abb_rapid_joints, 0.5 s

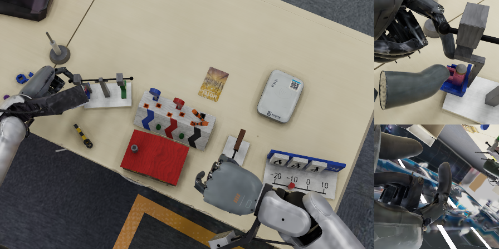R joints -56 -18 76 -92 75 -11 -25, 325 33 241, 59 35 -73, -48 88 4, 24, tips -46 149 34, -12 174 84, -19 121 31, -40 123 35, -59 115 34. L joints 2 26 6 -79 -11 -12 3, 391 433 78, 33 -55 -77, -86 -51 0, 15, tips 45 -121 82, 40 -145 117, 16 -111 61, -1 -116 67, -23 -112 66. Camera 140 -5 1228, 25 13 -96, 47 -88 0
T_ROB_R: MoveAbsJ [-56.1,-18.5,75.7,-92.0,74.6,-11.4,-25.0], vmax, fine, tool0;
T_ROB_R: g_MoveTo 24.1;
T_ROB_R: Set_thumb [-46.3,149.0,33.6];
T_ROB_R: Set_index [-12.4,174.0,84.3];
T_ROB_R: Set_middle [-19.3,120.6,30.7];
T_ROB_R: Set_ring [-39.8,123.4,35.3];
T_ROB_R: Set_little [-58.9,115.4,34.4];
T_ROB_L: MoveAbsJ [2.1,26.4,6.3,-79.2,-11.2,-11.7,3.5], vmax, fine, tool0;
T_ROB_L: g_MoveTo 15.1;
T_ROB_L: Set_thumb [44.7,-120.9,82.0];
T_ROB_L: Set_index [40.0,-144.7,117.3];
T_ROB_L: Set_middle [16.2,-110.9,60.9];
T_ROB_L: Set_ring [-1.3,-115.7,67.3];
T_ROB_L: Set_little [-22.6,-112.4,66.1];

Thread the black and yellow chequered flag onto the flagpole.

T_ROB_R: g_MoveTo 25.9;
T_ROB_R: Set_thumb [-45.6,149.4,33.5];
T_ROB_R: Set_index [-12.4,174.0,84.2];
T_ROB_R: Set_ring [-39.8,123.4,35.2];
T_ROB_L: MoveAbsJ [4.5,28.3,7.6,-80.3,-10.2,-12.6,1.8], vmax, fine, tool0;
T_ROB_L: g_MoveTo 23.9;
T_ROB_L: Set_thumb [44.7,-120.7,82.6];
T_ROB_L: Set_index [40.1,-145.8,117.7];
